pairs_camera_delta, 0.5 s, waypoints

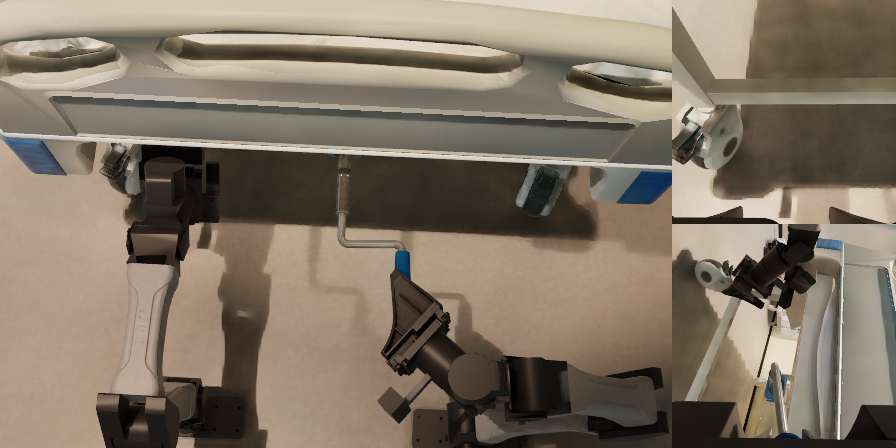R 88 78 1215, -71 -61 36, -17 -34 -92, 23. L -248 -45 1495, 2 -47 88, 100 5 0, 74. Camera 1618, 0 -34 -94

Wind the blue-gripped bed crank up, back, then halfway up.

R: position x=-111 y=-27 z=-55 rotation rx=-0.1 ry=+5.0 rz=-1.5 grip=-23 | L: position x=+0 y=+0 z=+0 rotation rx=-0.1 ry=+0.0 rz=+0.0
